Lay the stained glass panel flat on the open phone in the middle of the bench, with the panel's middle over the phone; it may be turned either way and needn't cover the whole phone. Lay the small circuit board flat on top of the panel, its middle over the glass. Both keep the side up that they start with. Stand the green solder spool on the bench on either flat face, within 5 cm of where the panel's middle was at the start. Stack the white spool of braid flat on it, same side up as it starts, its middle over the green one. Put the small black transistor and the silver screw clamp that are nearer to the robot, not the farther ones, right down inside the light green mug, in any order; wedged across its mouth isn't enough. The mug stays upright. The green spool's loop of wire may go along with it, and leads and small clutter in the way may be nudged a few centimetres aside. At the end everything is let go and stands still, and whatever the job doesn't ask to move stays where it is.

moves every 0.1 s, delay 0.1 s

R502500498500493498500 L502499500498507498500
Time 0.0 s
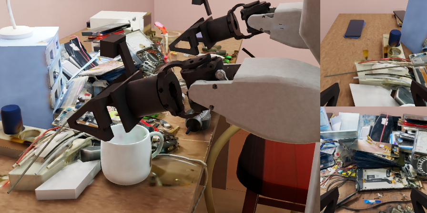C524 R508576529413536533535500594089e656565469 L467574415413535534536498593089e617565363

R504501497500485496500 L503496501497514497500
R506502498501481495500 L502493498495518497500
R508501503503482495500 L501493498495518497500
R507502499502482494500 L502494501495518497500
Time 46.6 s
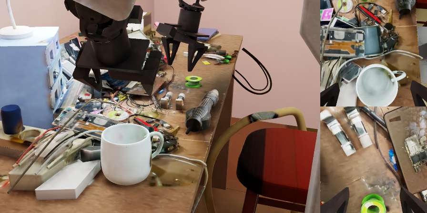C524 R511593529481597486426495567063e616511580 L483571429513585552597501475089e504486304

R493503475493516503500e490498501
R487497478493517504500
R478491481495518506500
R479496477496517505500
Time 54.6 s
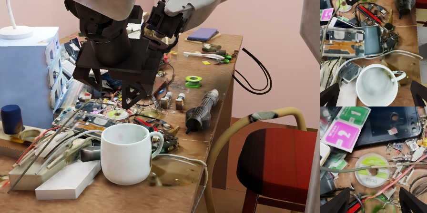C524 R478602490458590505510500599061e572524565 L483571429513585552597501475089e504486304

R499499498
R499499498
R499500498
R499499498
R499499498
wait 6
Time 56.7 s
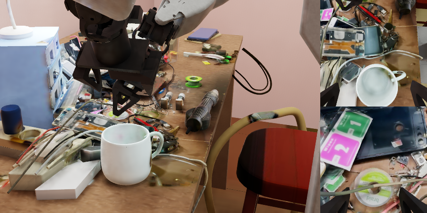C524 R473607490457590504510500600061e568526562 L483571429513585552597501475089e504486304

R497509500
R498505500
R499504500
R501503500
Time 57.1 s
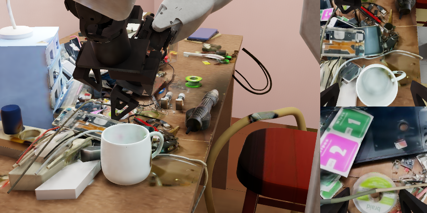C524 R472610490457590504510500600061e568527561 L483571429513585552597501475089e504486304

R501502500
R501502500500499500482
R501501500500500500482
R501501501500500500489
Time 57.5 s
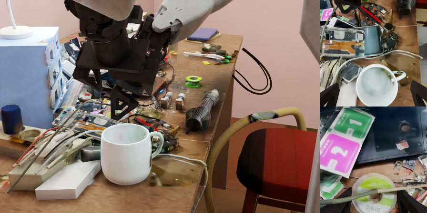C524 R471610489457590504509500600055e567527560 L483571429513585552597501475089e504486304

R502501501500500500489
R502501501500500500489
R503498501
R505494501
R510493504
R515494508
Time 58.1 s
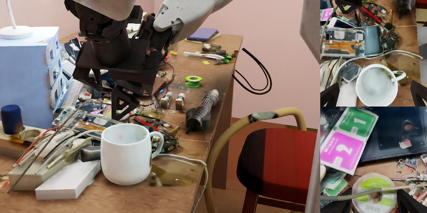C524 R472609488456590503508501600055e568527561 L483571429513585552597501475089e504486304

R518497512e518499510
R519498512e519499510
R522500509
R520497510
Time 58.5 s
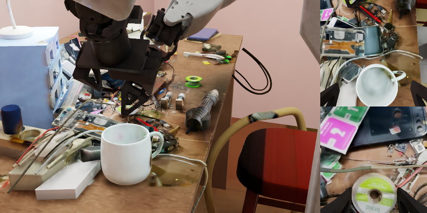C524 R478607491457590503509501600055e573526564 L483571429513585552597501475089e504486304

R516488510
R513480509
R511475507
R509472506
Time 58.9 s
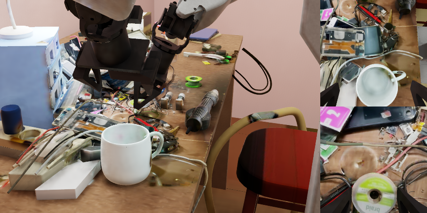C524 R485603493458590503508501600055e578523568 L483571429513585552597501475089e504486304

R503481505
R501493504
R501500502
R502501502
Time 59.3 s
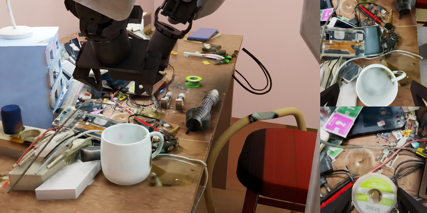C524 R485595494456590503509501600055e580520571 L483571429513585552597501475089e504486304

R502502501
R502501501
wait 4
R509501512500497499490
R516500522501493499490
R521499533501492500490
R519497534501493501490
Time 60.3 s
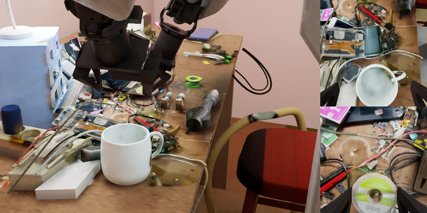C524 R491597499458591500502501600055e585517574 L483571429513585552597501475089e504486304

R518496533501493501490
R518496531501492501490
R519496531501492501490e536485511
R520498532501492500490e537486510
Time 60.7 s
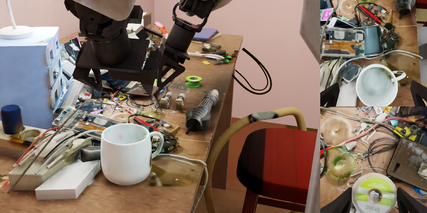C524 R498596510457590495490501599055e597510580 L483571429513585552597501475089e504486304

R523501531501492500490
R524502530501492499490
R521498531501492500490
R518496531501492501490
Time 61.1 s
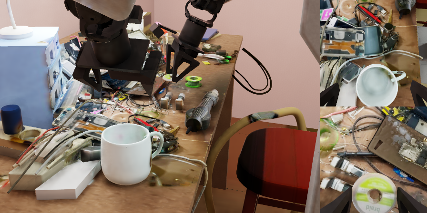C524 R507597521459591490477501597055e610503584 L483571429513585552597501475089e504486304

R518496532501493501490
R518496532501493501490
R519498532501492500490
R519498532501492500490e528486500
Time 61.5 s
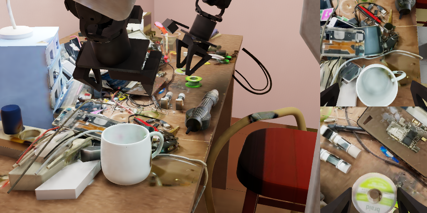C524 R515596531461591484465501594055e620496585 L483571429513585552597501475089e504486304

R515503531502494501490e524491499
R518510525501495501490
R519515517500497499490
R513515509
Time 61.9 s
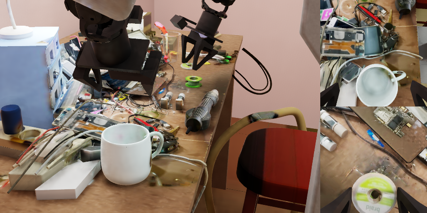C524 R520597541461590482457500590055e628492585 L483571429513585552597501475089e504486304

R503511506
R499509504
R500509501
R500508500
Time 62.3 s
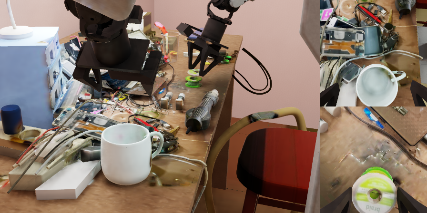C524 R523601544461591482457500590055e630492585 L483571429513585552597501475089e504486304

R499505499
R499506499
R498507498
R499508499
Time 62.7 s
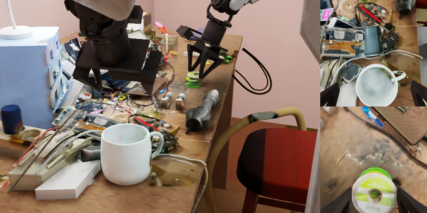C524 R523604545461590482457500590055e629493585 L483571429513585552597501475089e504486304

R499506498
R498503499
R499503498
R500503498
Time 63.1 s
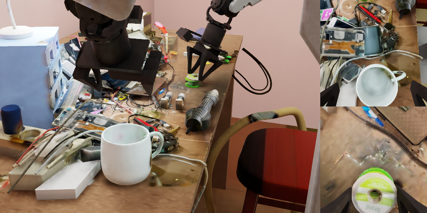C524 R523605544461590481457500590055e628494585 L483571429513585552597501475089e504486304

R500502498
R500502498
R500502498
R500502498
R500502498
R500502498
R500502499
R501502499
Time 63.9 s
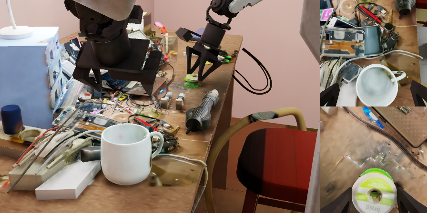C524 R523605544460590481457500590055e628494585 L483571429513585552597501475089e504486304

R502502500
R501502500
R501502500500500499516 L503504513499499500460
R501501499500500499516 L506509526497498500460
R501501500500500500512 L512512534497498500460
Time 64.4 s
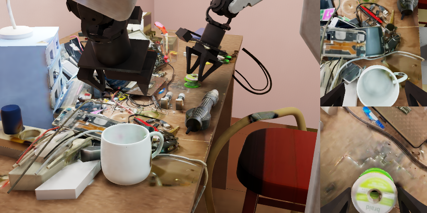C524 R523605544461590481457500590063e628494585 L483572432511585551597501477065e503487306

L512511536497499500463e484529527
R499498501 L511511533497499500479e489535526
R499498501 L511517532496497500494e490538528
R502492502 L514521535495497499500e488539533
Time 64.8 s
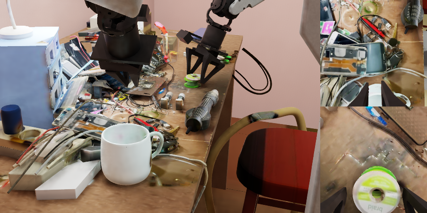C524 R523606544462590481457500590069e628494585 L485574444508587549598502480016e496494316

R504486504 L520521539496498498500e486537538
R505478511 L520520536495501499500
R506473520 L515520530493503501500
R505470525 L508518529491508503500
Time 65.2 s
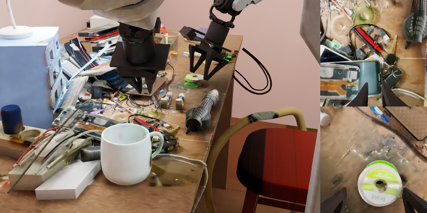C524 R526603544462590480456501590069e631491585 L492583457508590542598500481017e491506329

R502468527 L508520529489512504500
R503469526 L508519530488514505500
R505469525 L507518531488514505500e477498561
R503480517 L502511521492509503500e486498540
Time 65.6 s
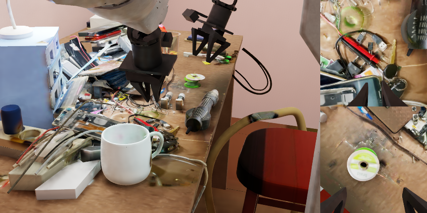C524 R528592553462590480456501590069e637484585 L495591466509596527594500467017e483508347

R502481515 L501512517494507503500e490497535
R502481514 L501516511494506503500
R501480513 L500516510494506503500
R501486513 L501506510497504502500
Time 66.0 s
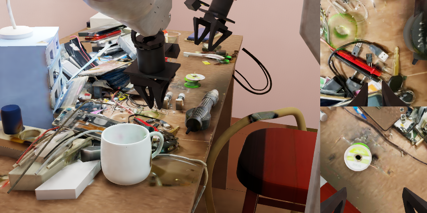C524 R530586558462590480456501590069e641480584 L497598471508598516591499458017e479507361

R499492507 L500505507
R499496502 L498508503
R499496501 L497510501e506515498
R499496501 L499509502e507516498
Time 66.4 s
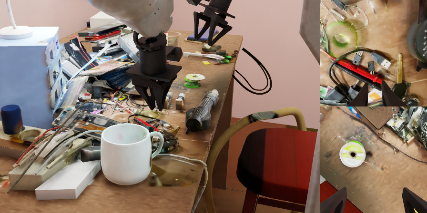C524 R529583561461590481457500590069e643479584 L496600474506599514589501455017e478507366

R499498500 L504511500
R499498500 L502510500
R499498500 L500509501e506513498
R499497501 L500507501e506514498
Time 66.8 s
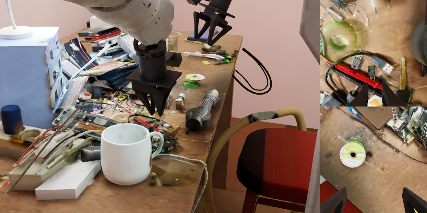C524 R529583560461590481457500590069e643479584 L496603475507599514590500455017e479511366

R500497501 L502506500
L501503498
L498501499
L498500499
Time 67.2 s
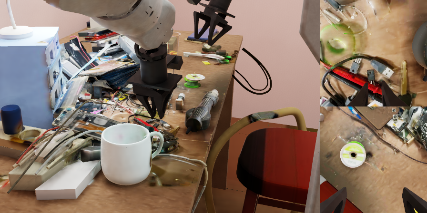C524 R529583560461590481457500590069e643479584 L497605475507599515589500455017e480514366

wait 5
L497503500500499500500
L495505501500498500500
L496507501
L501507501
